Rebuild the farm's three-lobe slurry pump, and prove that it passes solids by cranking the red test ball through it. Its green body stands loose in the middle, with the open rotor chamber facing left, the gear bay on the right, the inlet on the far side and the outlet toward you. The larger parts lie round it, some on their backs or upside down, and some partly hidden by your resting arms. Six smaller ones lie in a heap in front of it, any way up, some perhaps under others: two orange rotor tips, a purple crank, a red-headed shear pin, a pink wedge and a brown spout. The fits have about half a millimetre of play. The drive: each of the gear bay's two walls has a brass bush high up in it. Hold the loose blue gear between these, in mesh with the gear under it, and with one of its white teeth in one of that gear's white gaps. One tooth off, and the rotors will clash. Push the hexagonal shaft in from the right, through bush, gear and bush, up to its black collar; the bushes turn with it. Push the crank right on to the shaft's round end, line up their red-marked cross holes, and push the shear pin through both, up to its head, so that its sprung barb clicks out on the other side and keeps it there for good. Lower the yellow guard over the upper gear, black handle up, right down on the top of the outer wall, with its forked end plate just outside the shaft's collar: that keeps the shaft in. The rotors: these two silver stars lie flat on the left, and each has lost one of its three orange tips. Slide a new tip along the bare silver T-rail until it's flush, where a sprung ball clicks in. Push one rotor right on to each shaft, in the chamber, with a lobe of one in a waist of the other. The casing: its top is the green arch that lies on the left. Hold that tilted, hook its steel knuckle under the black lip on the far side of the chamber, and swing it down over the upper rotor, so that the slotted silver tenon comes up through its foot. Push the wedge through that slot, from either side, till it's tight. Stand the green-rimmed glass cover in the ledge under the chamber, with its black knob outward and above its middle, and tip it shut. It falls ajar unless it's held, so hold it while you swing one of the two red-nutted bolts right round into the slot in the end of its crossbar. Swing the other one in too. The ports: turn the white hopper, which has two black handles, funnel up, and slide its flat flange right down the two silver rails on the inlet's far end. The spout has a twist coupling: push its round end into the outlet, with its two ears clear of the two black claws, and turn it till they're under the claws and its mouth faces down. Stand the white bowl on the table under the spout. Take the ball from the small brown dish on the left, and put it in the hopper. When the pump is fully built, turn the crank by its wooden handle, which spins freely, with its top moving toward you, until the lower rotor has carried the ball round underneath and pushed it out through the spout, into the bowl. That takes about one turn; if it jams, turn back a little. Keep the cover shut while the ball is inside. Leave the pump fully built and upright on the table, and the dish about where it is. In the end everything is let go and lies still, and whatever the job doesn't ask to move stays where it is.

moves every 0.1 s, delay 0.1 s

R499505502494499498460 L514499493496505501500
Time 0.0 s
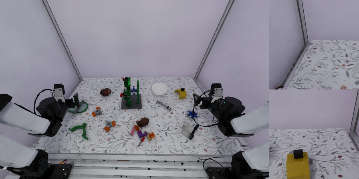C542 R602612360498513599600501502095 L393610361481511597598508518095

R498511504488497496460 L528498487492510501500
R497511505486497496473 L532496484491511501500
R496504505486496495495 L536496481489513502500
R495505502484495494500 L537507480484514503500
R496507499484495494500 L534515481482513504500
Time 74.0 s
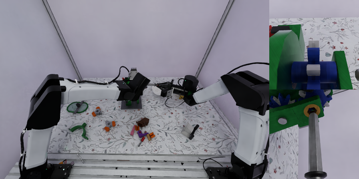C542 R533607377411505545508404527014 L495605372499549587600502500010

L503511502486500498491
L503513502485500498491
L503519502484500498491
L502524501483500499491
L500527501483499501491
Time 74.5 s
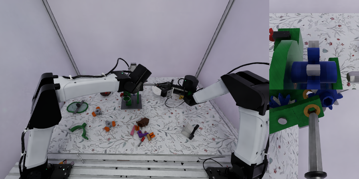C542 R533607377411505545508404527014 L496599371502559581600498499010

L498526501483498501491
L497526501482498502491
L496526501485498502491
L496527501488498502491
L495528501491498502491
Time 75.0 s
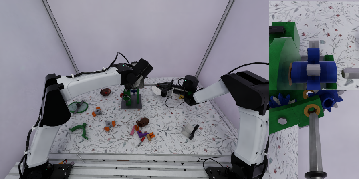C542 R533607377411505545508404527014 L497599371502568573600498499010

L496527502492498502491
L496527502493498502491
L496527502493498502491
L496527502493499502491
L496526501494499503491
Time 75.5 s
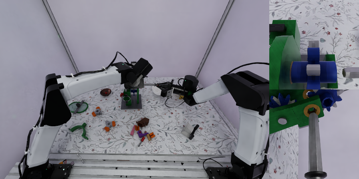C542 R533607377411505545508404527014 L497599371502569573600496501010

L496526500494500504491
L496525498494500505491
L496525498494501505491
L496525497494501506491
L496524496494501506491
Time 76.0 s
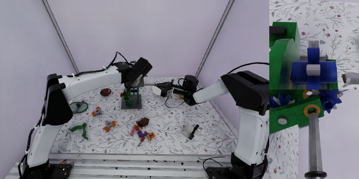C542 R533607377411505545508404527014 L497599372502568573600494502010

L496525496494501506491
L496524496494502506491
L496524495494502506491
L496524495494502506491
L496524495494502506491
L500500500500500500491
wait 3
L499500500500500502491
L499499500501500503491
L498498501502501503491
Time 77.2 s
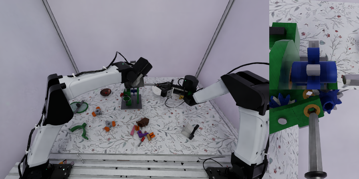C542 R533607377411505545508404527014 L497599373502568573600494503010

L498498501503501504491
L498497501504501504491
L497496501504501505491
L497496502505501506491
L496495502506501506491
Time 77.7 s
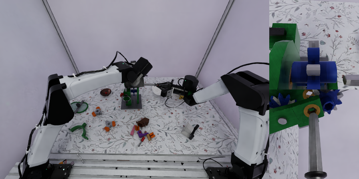C542 R533607377411505545508404527014 L497599373502568573600496502010

L496496502507500505491
L495496502508500505491
L494496500507500504491
L494496497506501504491
L493496496506501504491
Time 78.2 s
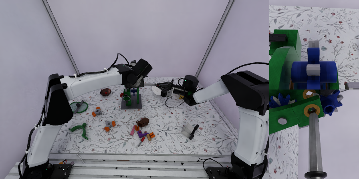C542 R533607377411505545508404527014 L497599375500563577600496503010

L493497495506501505491
L493496495505501505491
L494495495503501505491
L494495495502501506491
L494496494501501506491
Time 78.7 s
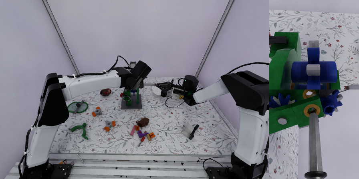C542 R533607377411505545508404527014 L496599375501560580600496503010

L494496494501501505491
L494496494501501505491
L494495495501501504491
L496495496
L499492498
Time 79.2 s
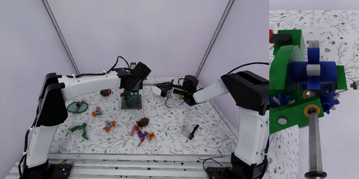C542 R533607377411505545508404527014 L495602374499561579600502500010

L499482504504498496491
L499482504504498496491
L499483504504498496491
L499483504504498496491
L499484505505498496491
L500484506506498496491
L500485506507498497491
L500485507508498497491
L500486508509498497491
L500487509509498497491
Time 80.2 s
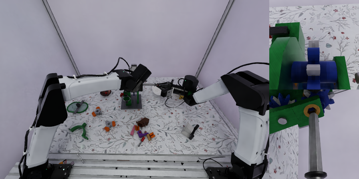C542 R533607377411505545508404527014 L495603373499562579600503499010

L500489509509498497491
L500490508508498497491
L500492508508498497491
L500493508507497497491
L500494508506497497491
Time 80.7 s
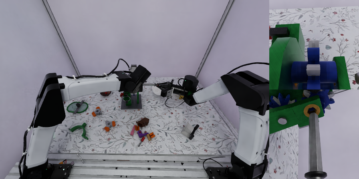C542 R533607377411505545508404527014 L495603373499560580600503499010

L500496508506498497491
L500496508506498497491
L500496507506498497491
L500495507505498498491
L500494506504498497491
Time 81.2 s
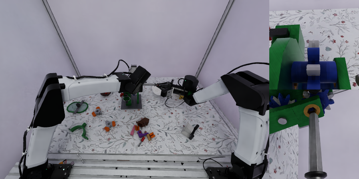C542 R533607377411505545508404527014 L495604373499558581600503499010

L500494506504498497491
L500494506504498497491
L500494506504498497491
L501494505503498498491
L501495504503499498491
